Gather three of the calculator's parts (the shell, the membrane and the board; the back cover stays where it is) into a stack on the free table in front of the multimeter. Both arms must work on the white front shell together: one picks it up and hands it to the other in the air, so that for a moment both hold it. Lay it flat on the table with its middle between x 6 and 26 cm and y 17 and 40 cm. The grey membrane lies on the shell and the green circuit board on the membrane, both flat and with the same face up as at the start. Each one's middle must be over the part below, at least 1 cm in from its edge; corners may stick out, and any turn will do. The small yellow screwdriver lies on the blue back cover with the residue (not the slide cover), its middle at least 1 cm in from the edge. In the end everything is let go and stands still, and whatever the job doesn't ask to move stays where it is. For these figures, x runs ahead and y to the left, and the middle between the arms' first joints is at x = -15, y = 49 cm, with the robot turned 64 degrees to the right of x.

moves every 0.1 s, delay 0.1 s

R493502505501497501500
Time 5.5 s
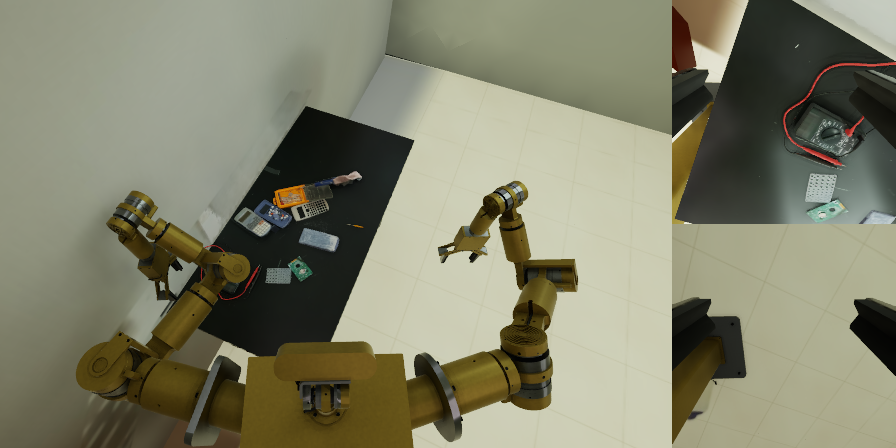C559 R611800388502600501600498500092e644749351 L370790360501600499495501600092e419737355

R487502510503495502500
R472504521506490504493
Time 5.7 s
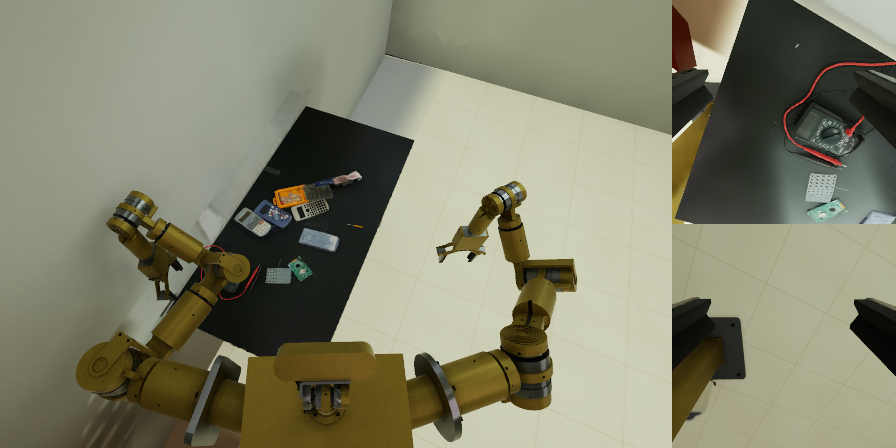C559 R609801389501600503600499503092e644750352 L370790360501600499495502600092e419737355

R460507531508485506493e496498503
R453510532509483507489e495500502
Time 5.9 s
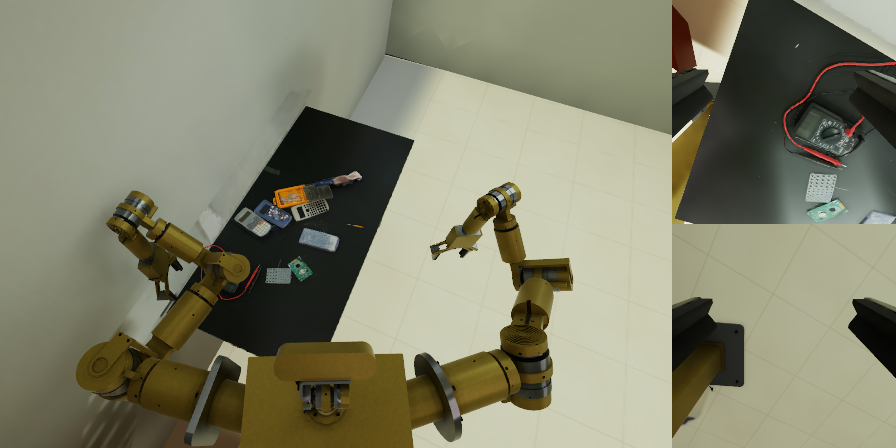C559 R601803395497600508599502513088e642750352 L370790360501600499495502600092e419737355

R454509533510482506493
R452510534510482507490
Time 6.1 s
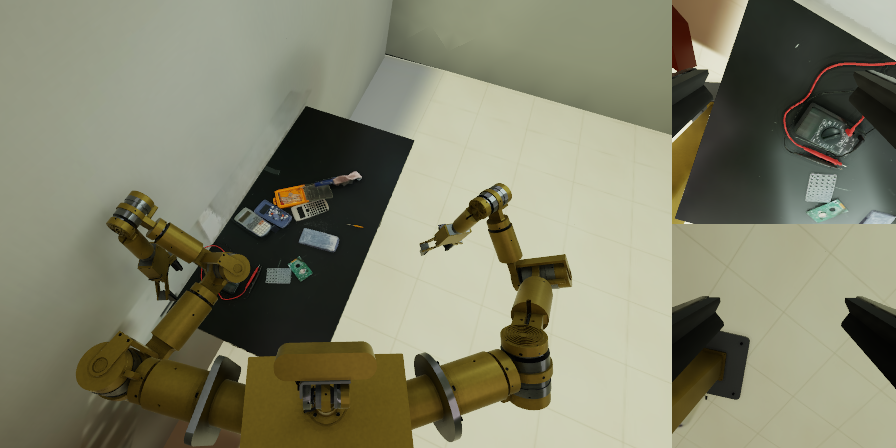C559 R590805402490598515596506527081e640751352 L370790360501600499495502600092e419737355

R451511533509482507494
R452512532509483507491
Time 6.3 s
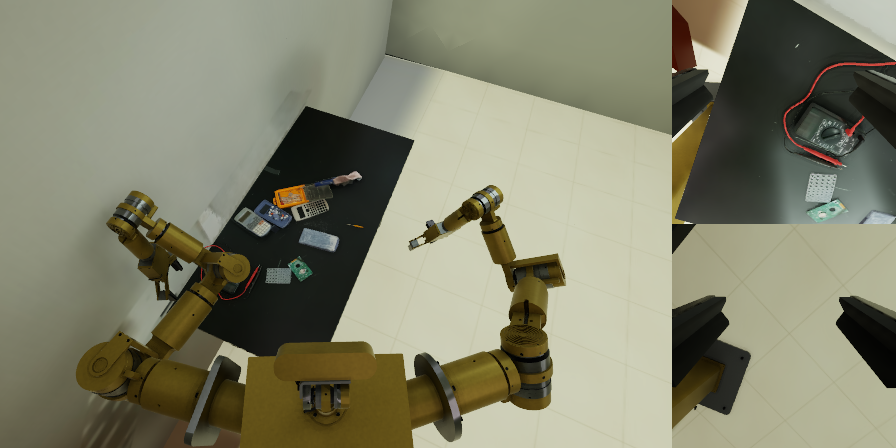C559 R579807410482596521591508541075e637753352 L370790360501600499495502600092e419737355

R451512532509483507494
R452513531509483507490
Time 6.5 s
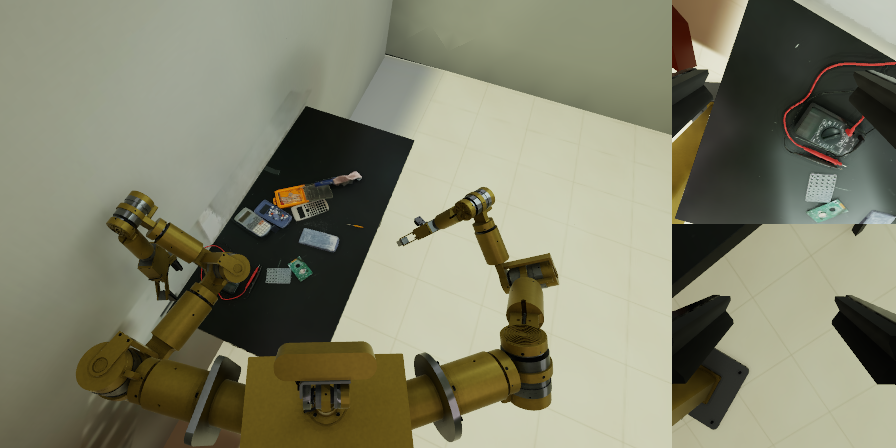C559 R568809417473593526583509554070e634756352 L370790360501600499495502600092e419737355

R451513531509483507493
R452514530508483507490
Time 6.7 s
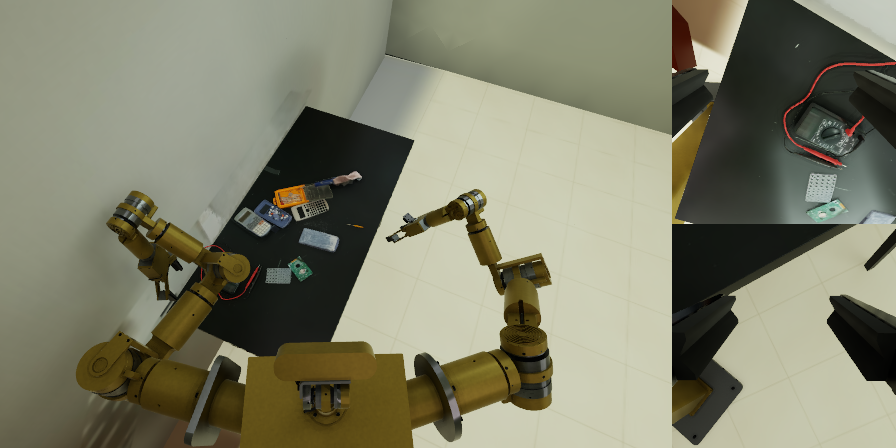C559 R557812425465589529575508566064e630758352 L370790360501600499495502600092e419737355

R452513530508483508494
R452513530509483508491
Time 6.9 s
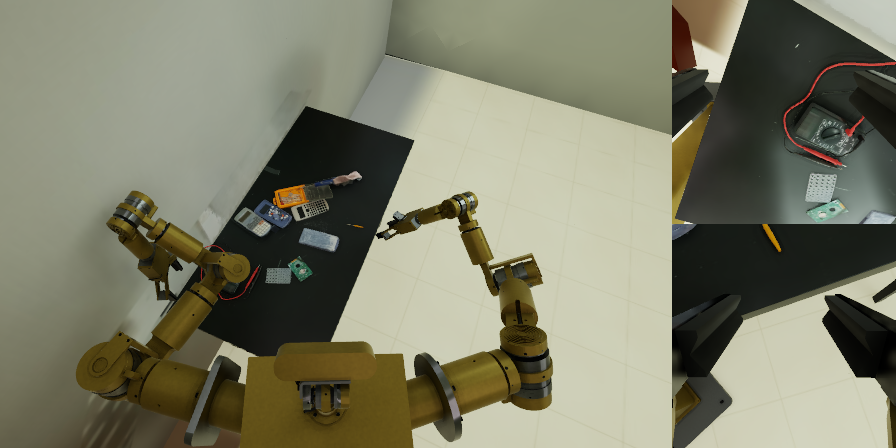C559 R547816431456585529564507577058e624760352 L370790360501600499495502600092e419737355

R452513530509483507494
R457514526507485506492
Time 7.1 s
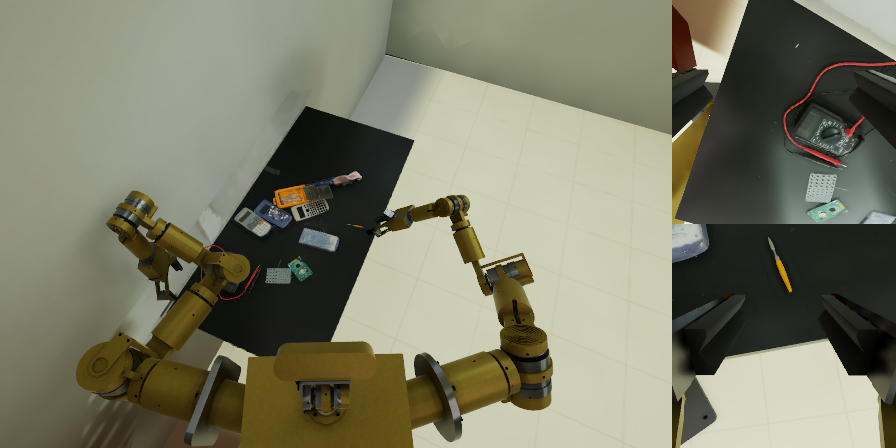C559 R536819437448580529552503586053e618761353 L370790360501600499495502600092e419737355

R461514523506488506495
R478514512502494504500
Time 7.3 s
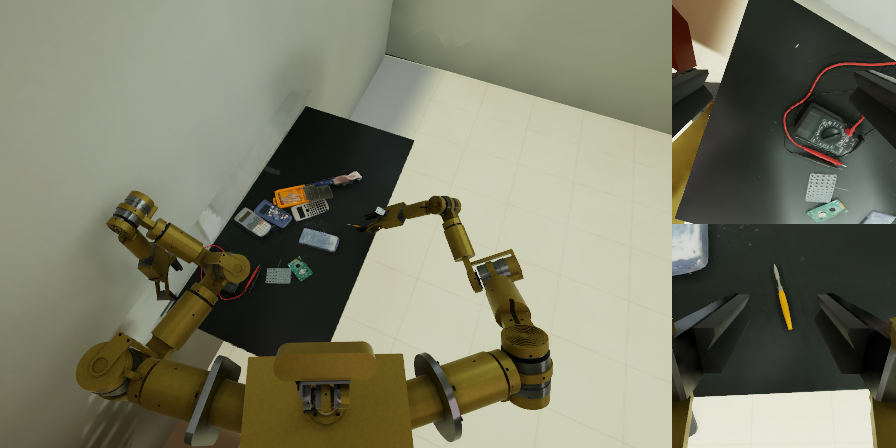C559 R528823443442577527541499591048e610759355 L370790360501600499495502600092e419737355

R493514502
R500510501
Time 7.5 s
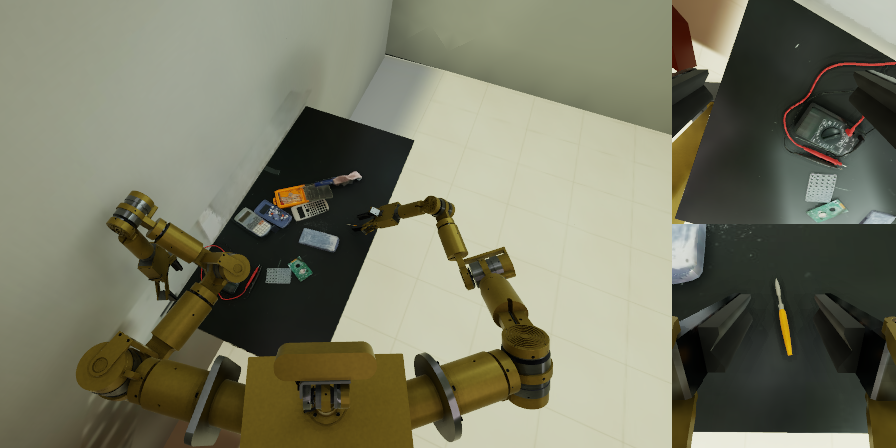C559 R524827444439575526538499592047e606758356 L370790360501600499495502600092e419737355

R501507500
R501503501
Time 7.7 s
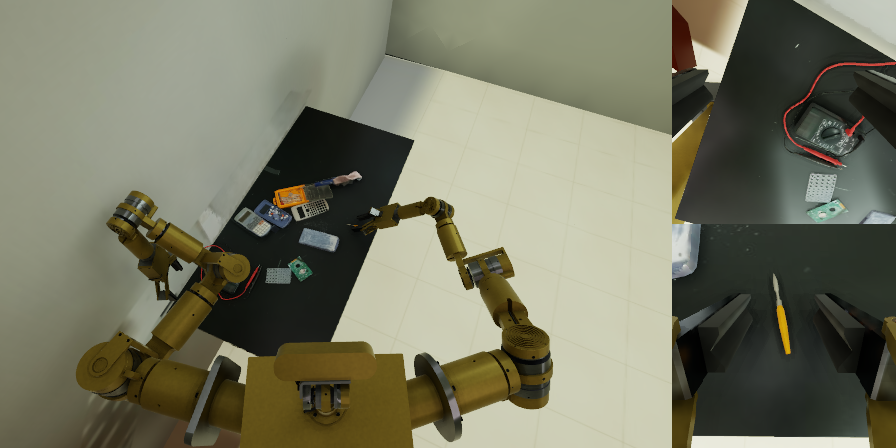C559 R524828445439575526538500592047e605758356 L370790360501600499495502600092e419737355

hold
R502498501
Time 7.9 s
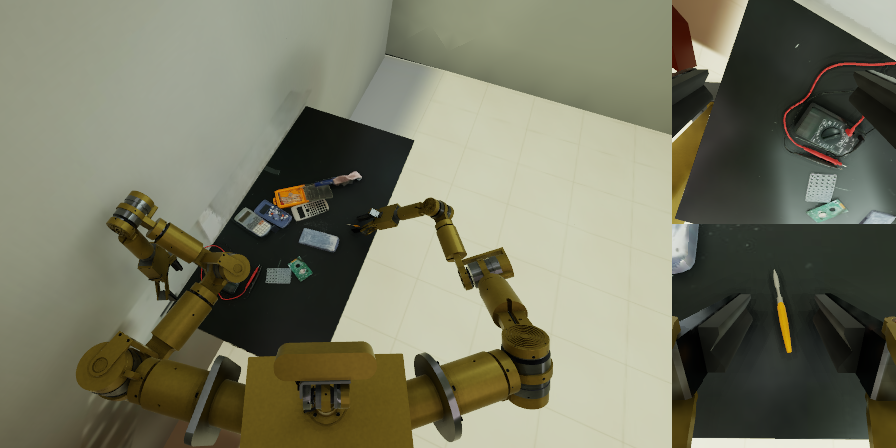C559 R524829444439575526538500592047e605758356 L370790360501600499495502600092e419737355

R502498501
R502499501
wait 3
R501499500500500500482
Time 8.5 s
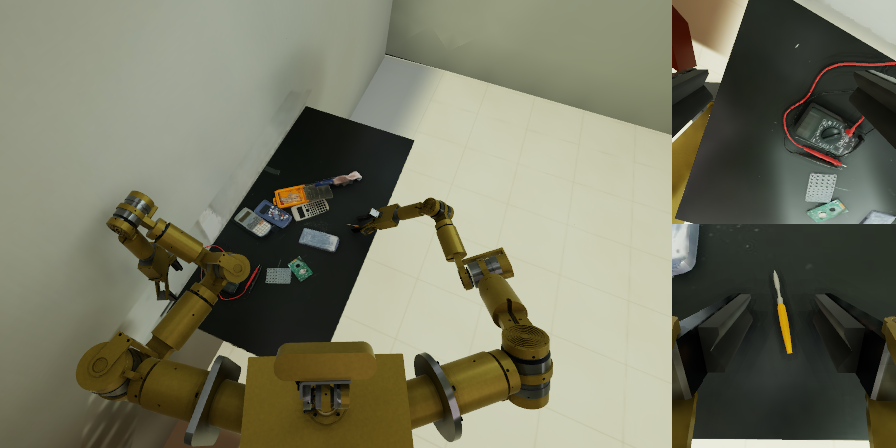C559 R524829445439575526538500592047e604758356 L370790360501600499495502600092e419737355

R502498500500500500482
R502501500500500500480
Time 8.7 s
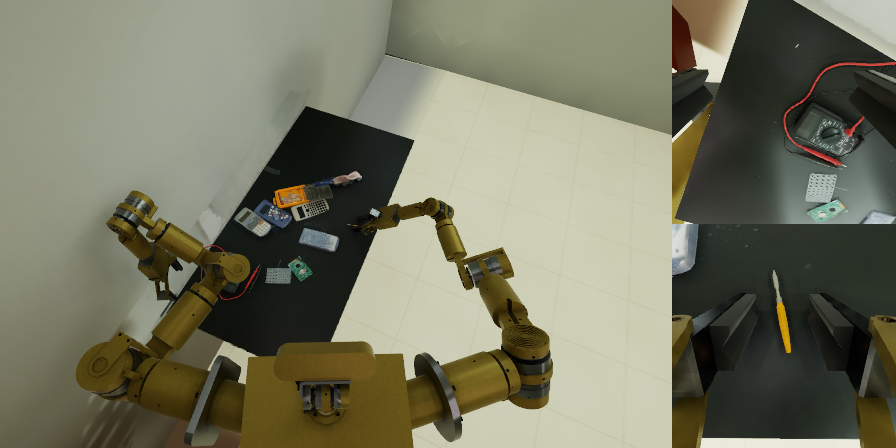C559 R524829445439575526539500592034e605758356 L370790360501600499495502600092e419737355

R502504500500500500491
R501503500500500500485
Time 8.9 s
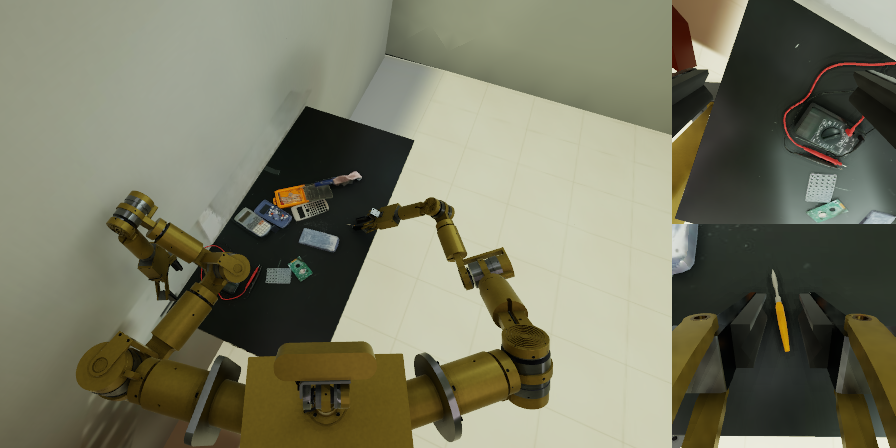C559 R524829445439575526538500592022e605758356 L370790360501600499495502600092e419737355

R500501500500500500490
R500500499500500500486
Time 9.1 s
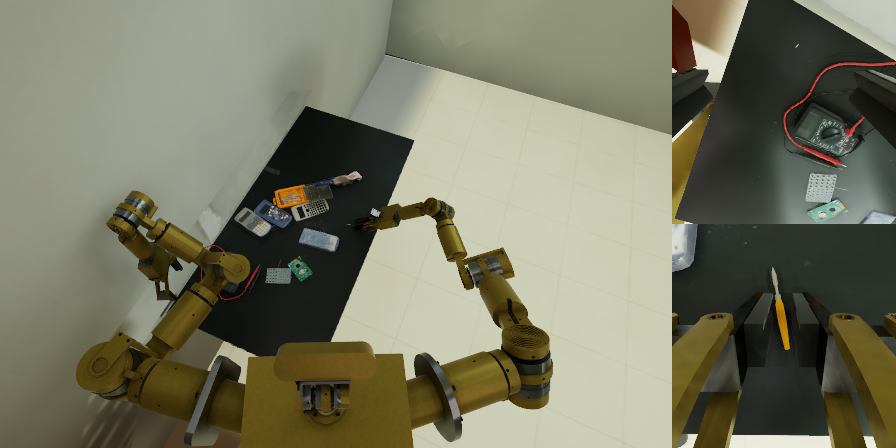C559 R524830445439575525538500592011e605758356 L370790360501600499495502600092e419737355

R500500499500500500493
R500500500500500500495
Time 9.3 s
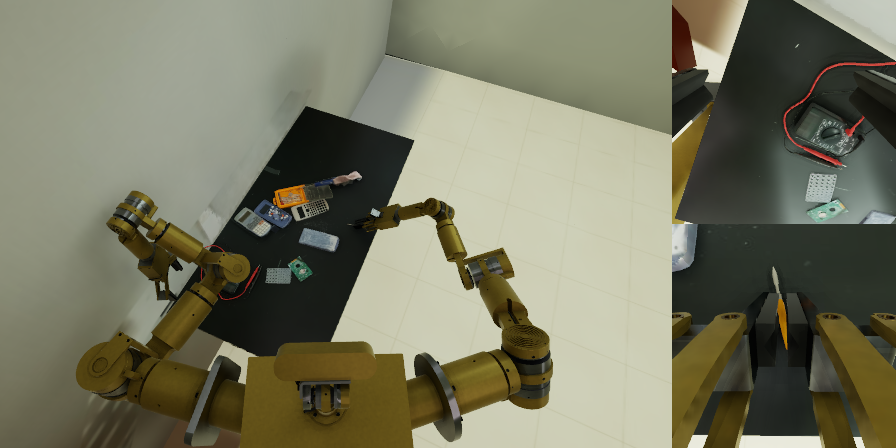C559 R524830445438575526538500592006e605758356 L370790360501600499495502600092e419737355

R500500500500500500495
R500500500500500500495
hold
R500491500
R500483500
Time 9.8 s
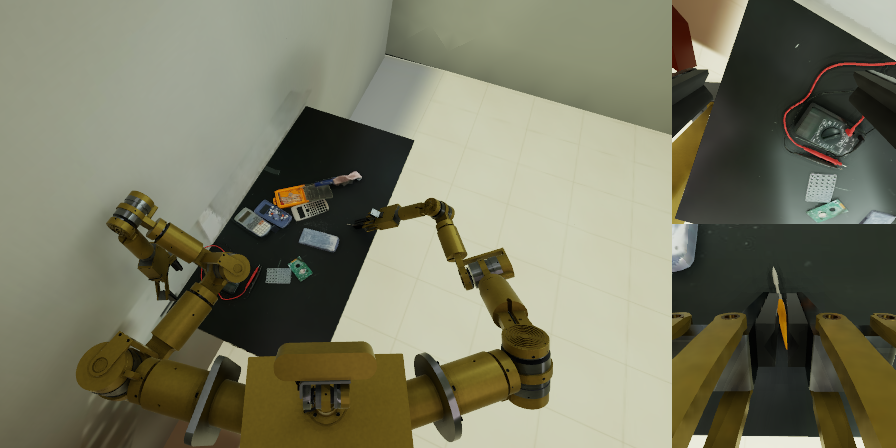C559 R524829445438575526539500592006e605758356 L370790360501600499495502600092e419737355

R491481496
R480480490
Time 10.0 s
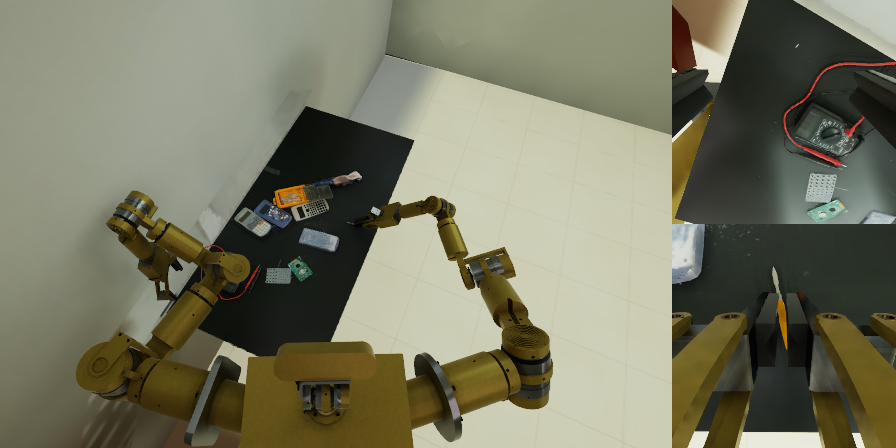C559 R524825444438574526539500592006e606758356 L370790360501600499495502600092e419737355

R466488482
R455496476
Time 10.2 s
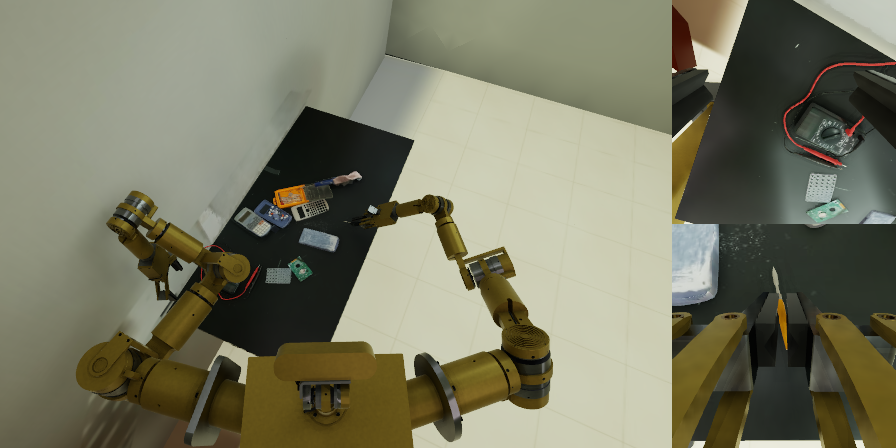C559 R519821442439575526540500592006e605758356 L370790360501600499495502600092e419737355

R451498472
R450497472
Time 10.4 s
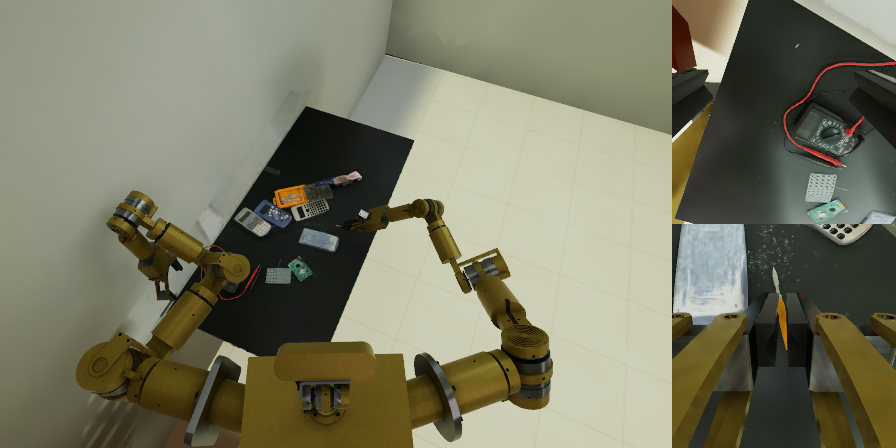C559 R509821436439575526540500592006e602761354 L370790360501600499495502600092e419737355

R453498474
R456500476
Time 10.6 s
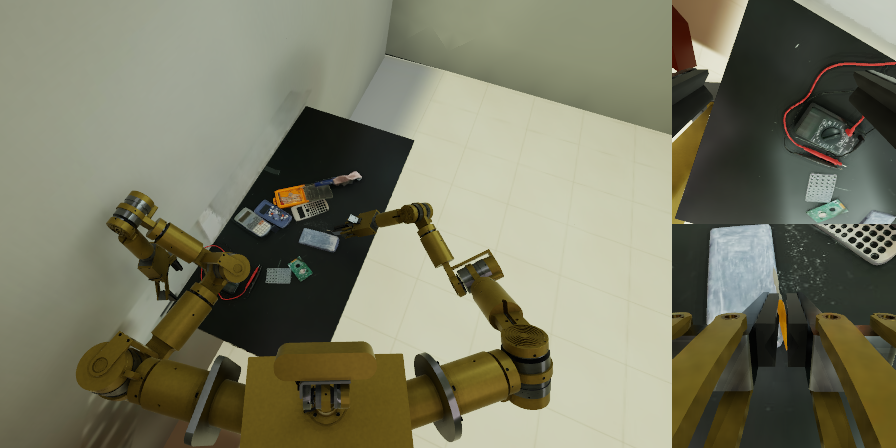C559 R500820431439575526539500592006e597762352 L370790360501600499495502600092e419737355

R474507485
R490512494
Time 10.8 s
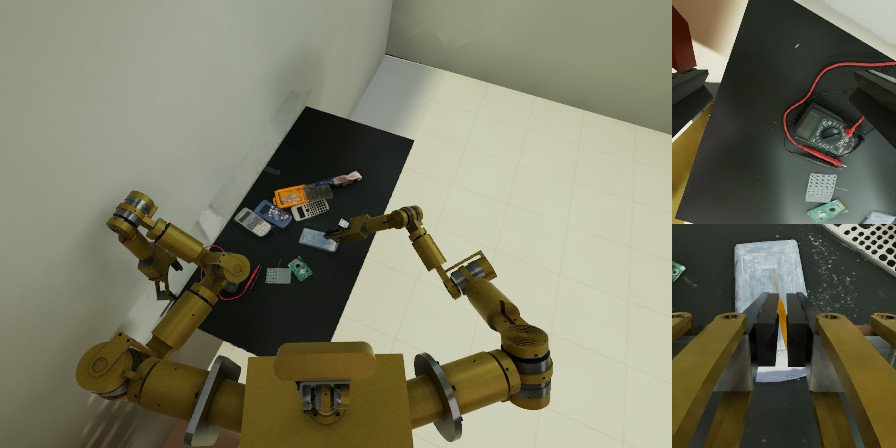C559 R492820426439574526539500592006e594763351 L370790360501600499495502600092e419737355

R498509498
R500503499
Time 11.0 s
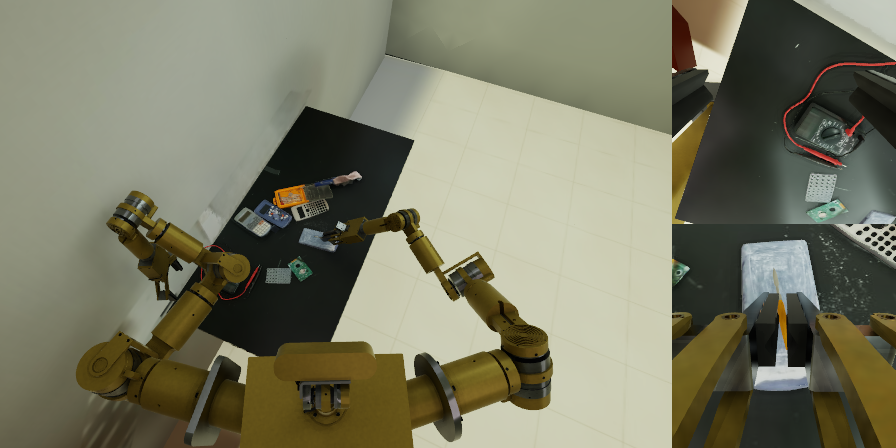C559 R491823425438574526539500592006e593764350 L370790360501600499495502600092e419737355

hold
hold
